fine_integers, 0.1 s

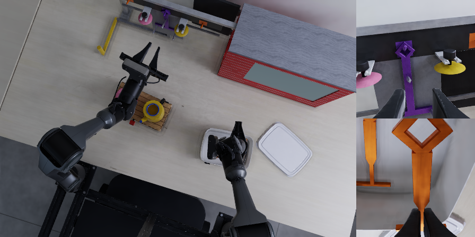R 298 -221 92, 19 -29 -94, 96 27 11, 4. L 480 159 235, 99 -11 1, -11 -99 -9, 26. Camera 180 -35 1232, 12 4 -99, 34 -94 0
29806,-22079,9156,17125,22126,-1666,422,48017,15935,23531,21836,-2182,22238,2572

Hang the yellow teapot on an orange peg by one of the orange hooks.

28424,-18541,12401,14745,22110,2927,0,39923,12417,23885,21171,-7425,21519,2622
